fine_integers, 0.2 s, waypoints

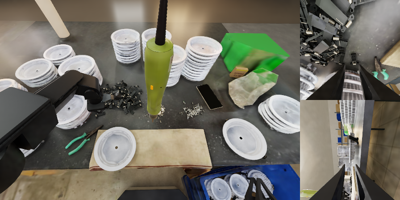R 289 -365 37, 98 -21 0, 0 0 -100, 25. L 595 274 45, -3 16 -99, -97 -25 -2, 34. Camera 329 35 539, 54 -2 -84, -2 -100 1
28887,-36542,3654,-11004,13597,-13698,2501,59521,27360,4549,-23872,18520,1854,3354

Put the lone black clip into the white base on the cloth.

28878,-36549,3652,-11006,13588,-13705,2558,58882,27136,2894,-23793,18759,1954,3406
